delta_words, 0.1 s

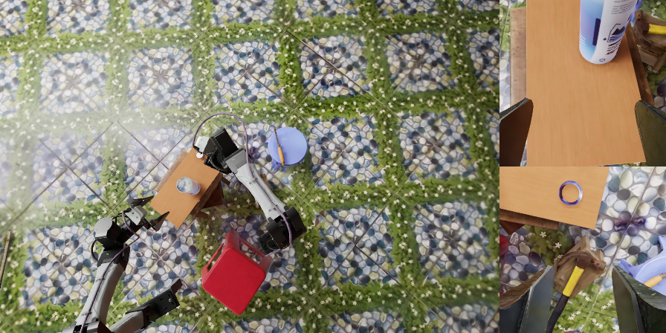R -106 966 190, -48 86 19, 37 0 93, 50. L -358 978 12, 63 32 70, 75 -1 -67, 87. Camera 1483, 0 99 17, 100 0 0

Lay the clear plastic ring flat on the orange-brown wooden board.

done
